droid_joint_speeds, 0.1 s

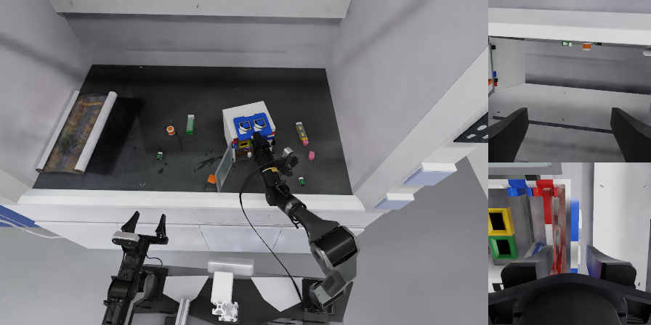R joints 34 101 -59 21 -39 74, 463 -56 175, 94 34 0, 0 0 100, 40. L joints -4 0 3 -1 8 -3, 187 283 90, 99 -8 -7, 7 100 -7, 86. Camera -86 -37 940, 51 2 -86, 6 -100 1

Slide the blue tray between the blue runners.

[-0.01, 0.04, -0.07, 0.00, 0.03, 0.00, 0.54, 0.00, 0.00, 0.00, 0.00, 0.00, 0.00, 0.00]
